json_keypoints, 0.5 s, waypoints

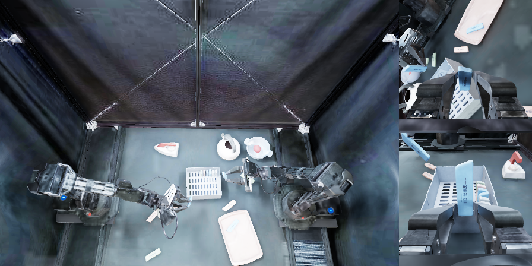R 116 -140 114, -2 95 -31, 100 2 -1, 20. L -19 41 157, -4 -81 -59, -64 48 -60, 20. Camera -211 -2 1252, 44 0 -90, 1 -100 1
{"right": {"points": [118.8, -254.1, 151.6, 95.7, -140.7, 114.2, 136.0, -139.8, 113.7]}, "left": {"points": [-14.0, 138.1, 227.4, -32.2, 50.8, 144.7, -6.5, 31.7, 168.9]}}

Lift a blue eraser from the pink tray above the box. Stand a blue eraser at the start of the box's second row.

{"right": {"points": [118.6, -253.9, 151.7, 105.6, -140.2, 114.2, 125.6, -139.8, 114.0]}, "left": {"points": [54.3, 78.8, 227.6, 51.5, -29.2, 174.4, 70.6, -30.7, 180.1]}}
